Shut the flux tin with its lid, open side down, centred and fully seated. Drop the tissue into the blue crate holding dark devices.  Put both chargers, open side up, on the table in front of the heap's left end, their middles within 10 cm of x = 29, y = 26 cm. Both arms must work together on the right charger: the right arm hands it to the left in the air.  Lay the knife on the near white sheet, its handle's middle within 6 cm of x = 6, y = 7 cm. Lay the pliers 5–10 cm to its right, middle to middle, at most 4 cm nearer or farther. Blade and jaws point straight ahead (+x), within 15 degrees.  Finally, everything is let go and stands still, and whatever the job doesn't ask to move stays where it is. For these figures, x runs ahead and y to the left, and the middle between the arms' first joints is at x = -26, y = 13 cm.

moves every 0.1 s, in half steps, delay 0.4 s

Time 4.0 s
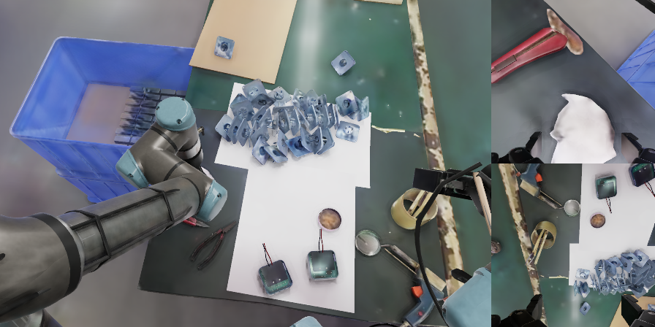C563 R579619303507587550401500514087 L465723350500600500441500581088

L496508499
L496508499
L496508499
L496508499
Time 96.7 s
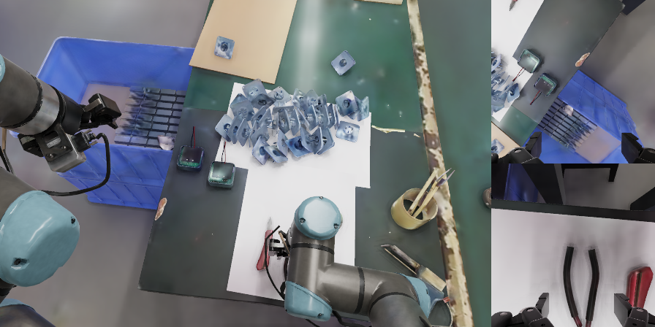C563 R533717294500600500400500508074 L431637333500594533413517454088

R516442498
R510466499
R504482501
R502490501
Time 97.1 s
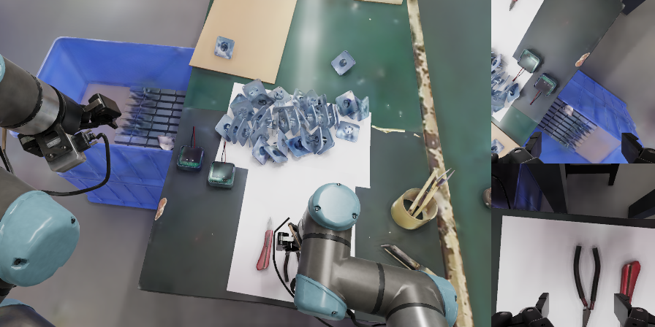C563 R537702294500600500400500508074 L431637333500594533413517454088

R502494499
hold
hold
hold
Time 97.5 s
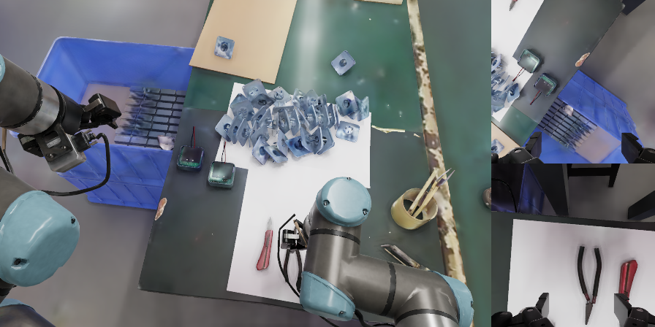C563 R538697294500600500400500508074 L431637333500594533413517454088

hold
hold
hold
hold
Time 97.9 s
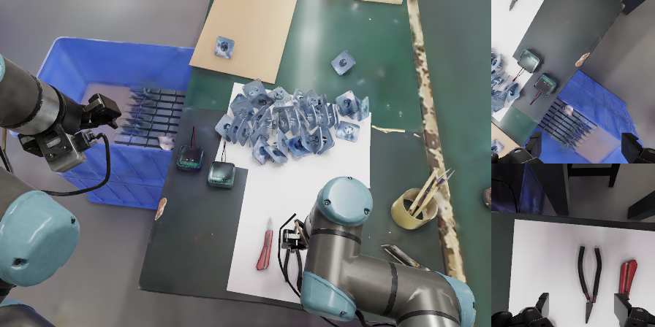C563 R538696294500600500400500508074 L431637333500594533413517454088

hold
hold
hold
hold
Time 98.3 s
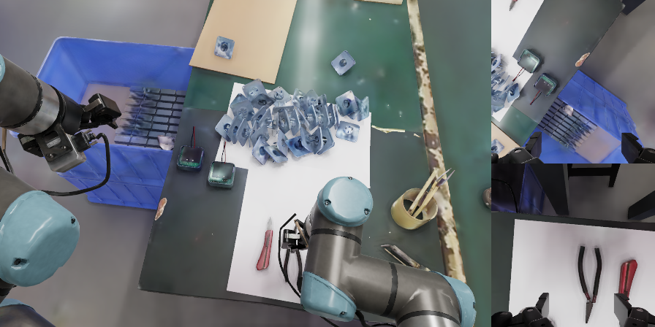C563 R538696294500600500400500508074 L431637333500594533413517454088

hold
hold
hold
hold
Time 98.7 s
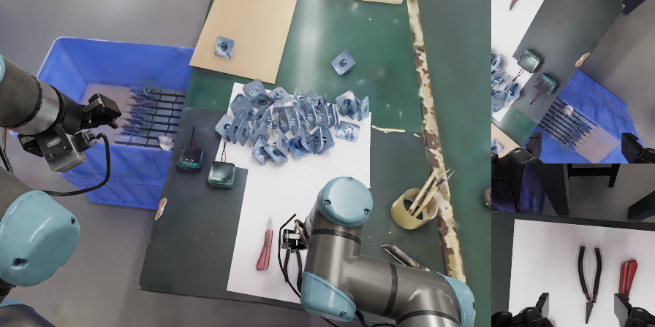C563 R538696294500600500400500508074 L431637333500594533413517454088

done
